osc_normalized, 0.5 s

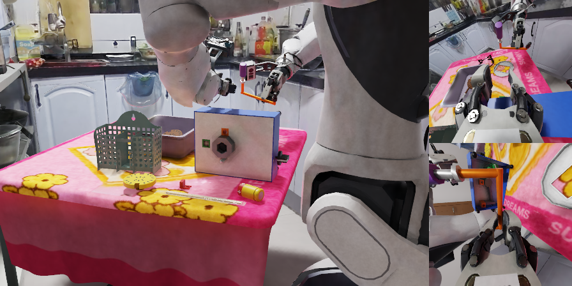R 397 -282 177, 5 85 -52, 25 -52 -82, 9. L 425 -85 244, 20 -97 -12, -96 -17 -22, 34. Camera -159 890 395, 52 -81 -28, -84 -54 0

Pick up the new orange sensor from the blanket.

[-0.012, 0.269, 0.101, 0.220, -0.014, -0.003, 1.00, 0.132, -0.274, 0.027, -0.035, -0.060, -0.163, 0.52]
